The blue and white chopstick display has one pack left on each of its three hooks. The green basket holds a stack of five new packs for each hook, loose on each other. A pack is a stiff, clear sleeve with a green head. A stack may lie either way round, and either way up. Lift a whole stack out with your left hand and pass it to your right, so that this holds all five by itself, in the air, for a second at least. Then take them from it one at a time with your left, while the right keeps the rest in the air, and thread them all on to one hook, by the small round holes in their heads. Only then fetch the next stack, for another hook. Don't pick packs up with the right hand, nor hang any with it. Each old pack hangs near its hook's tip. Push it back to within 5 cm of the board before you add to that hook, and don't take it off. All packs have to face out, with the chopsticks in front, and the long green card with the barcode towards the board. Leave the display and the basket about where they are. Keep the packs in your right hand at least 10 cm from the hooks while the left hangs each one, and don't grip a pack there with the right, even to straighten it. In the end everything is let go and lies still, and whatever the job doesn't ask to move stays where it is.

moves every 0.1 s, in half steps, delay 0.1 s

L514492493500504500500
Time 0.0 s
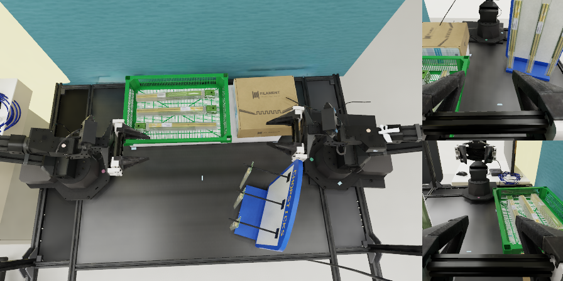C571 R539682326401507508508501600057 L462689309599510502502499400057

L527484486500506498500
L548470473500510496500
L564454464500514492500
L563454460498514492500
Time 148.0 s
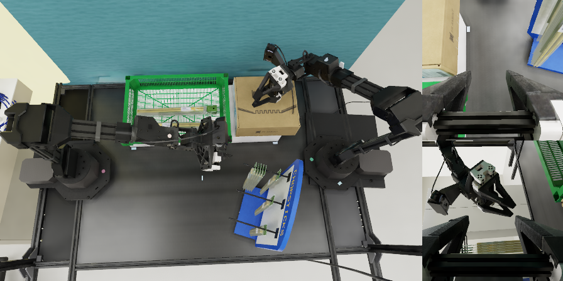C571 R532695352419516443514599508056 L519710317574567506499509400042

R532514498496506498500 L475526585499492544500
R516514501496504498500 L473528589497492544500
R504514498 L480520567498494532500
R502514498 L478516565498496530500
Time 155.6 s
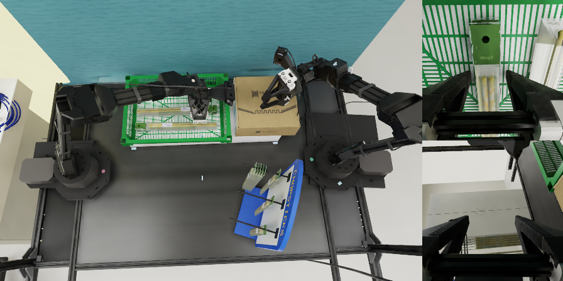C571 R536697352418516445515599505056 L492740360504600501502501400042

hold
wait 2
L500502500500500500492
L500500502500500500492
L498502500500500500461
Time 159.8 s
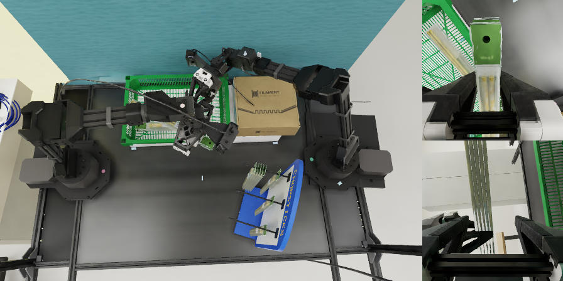C571 R479704349445516418514599510056 L489704322501600498450499413021

R471482478504486504500
R475480478504488504500
R479482481504488504500
R481482481504490504500
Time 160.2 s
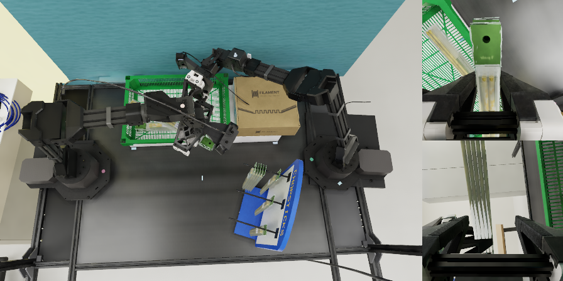C571 R474705347451516414514598511056 L489704322501600498450499413021

R483480481502490504500
R483478481502490504500
R485478483504492504500
R489476485504494506500
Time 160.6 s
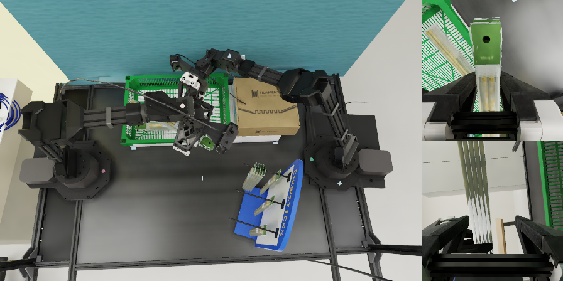C571 R472705345455516412513598511056 L489704322501600498450499413021

R495478488504496504500
R497476488502498504500
R496478492
R497478490
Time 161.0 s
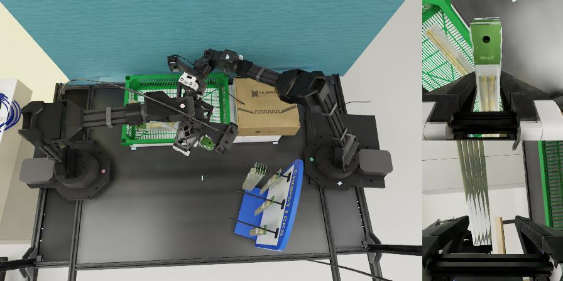C571 R472705345456516412513598511056 L489704322501600498450499413021

R497476490504498506500
R498476492
R498480494
R500484496
R502488500
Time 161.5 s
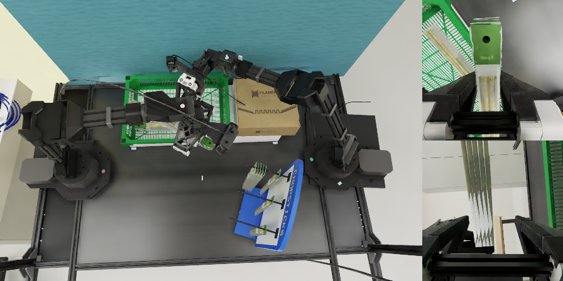C571 R471704344456516412512599512056 L489704322501600498450499413021

R502488498
R502490500
R500496500
hold
